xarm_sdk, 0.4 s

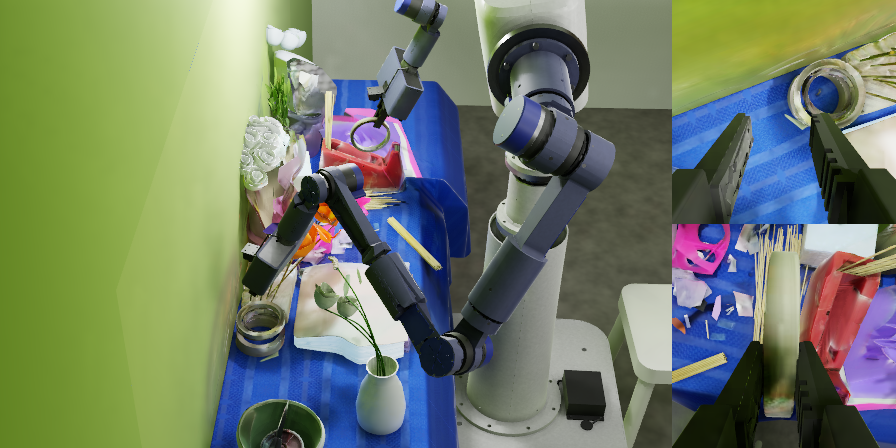R 273 -268 224, 42 1 -91, 22 -97 9, 12. L 470 279 208, 39 -16 -91, -36 -93 1, 26. Camera 221 1793 1552, 5 -78 -62, -100 -7 0
right.set_servo_cartesian([272.9, -267.6, 224.5, 174.6, -24.3, 14.7])
right.set_gripper_position(122)
left.set_servo_cartesian([469.7, 279.0, 208.4, 179.1, -24.6, -20.5])
left.set_gripper_position(267)

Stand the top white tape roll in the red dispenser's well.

right.set_servo_cartesian([272.8, -335.4, 199.4, 179.1, -23.5, 3.0])
right.set_gripper_position(0)
left.set_servo_cartesian([478.1, 256.5, 131.1, 180.1, -20.0, -17.8])
left.set_gripper_position(273)
